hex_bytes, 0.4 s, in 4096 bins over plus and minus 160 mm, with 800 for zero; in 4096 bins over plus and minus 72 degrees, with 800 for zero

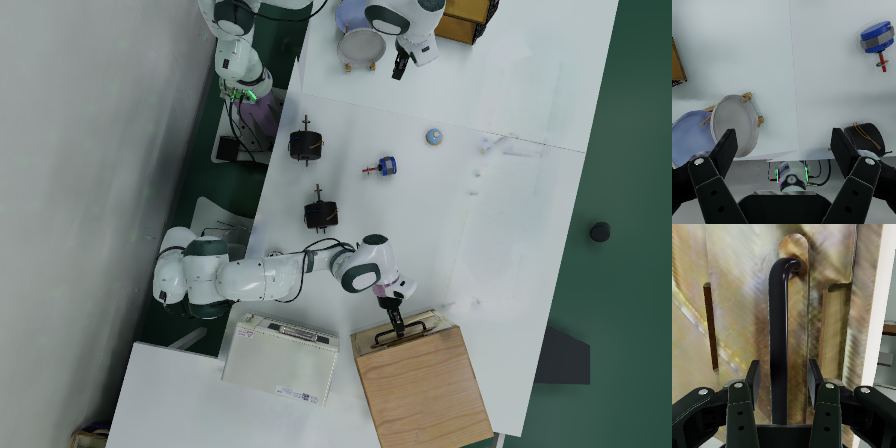R 196 1278 -268, 26 50 -83, 15 -87 -47, 42. L 195 1188 557, -4 100 3, -30 1 -95, 87. Camera 1554, 0 100 5, 100 0 0

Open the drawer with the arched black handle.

8067D17CA804801800FFF800800800800800800000
